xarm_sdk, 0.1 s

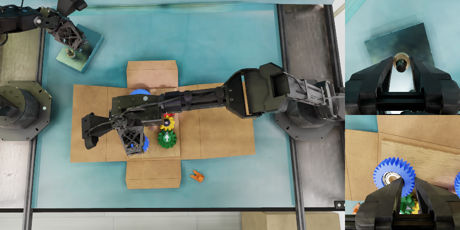R -89 76 74, -21 -5 -98, 96 18 -21, 14. L 248 278 59, 25 -23 -94, -70 -71 -1, 24. Camera -160 -29 823, 18 0 -98, 0 -100 0
right.set_servo_cartesian([-88.8, 75.7, 74.4, -167.7, 0.5, 100.5])
right.set_gripper_position(190)
left.set_servo_cartesian([248.3, 278.3, 58.7, -179.3, -20.0, -44.7])
left.set_gripper_position(325)

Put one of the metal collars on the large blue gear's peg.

right.set_servo_cartesian([-89.7, 72.0, 70.3, -167.6, 1.3, 100.7])
right.set_gripper_position(0)
left.set_gripper_position(0)
